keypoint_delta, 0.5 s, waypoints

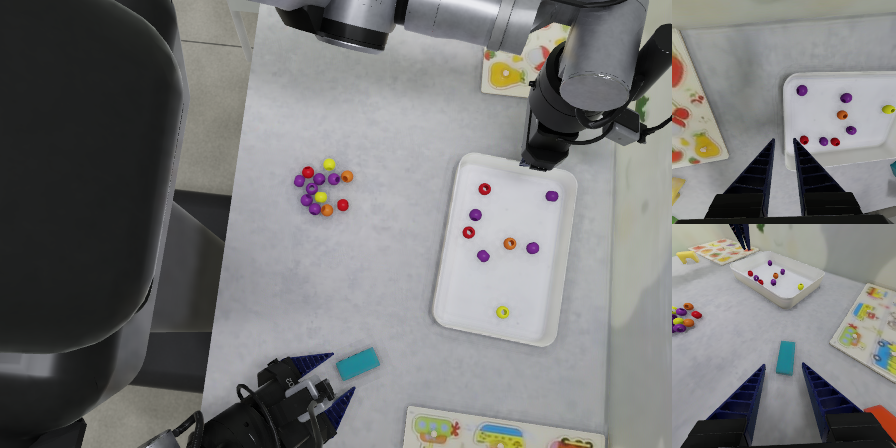R 5 878 -60, 68 58 45, 55 0 -84, 55. L 280 855 257, 6 99 -14, -20 -12 -97, 29. Camera 923, 0 98 17, 100 0 0

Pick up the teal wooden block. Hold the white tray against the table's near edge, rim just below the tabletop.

R504527501504501494496501506 L501538494501501505499500494
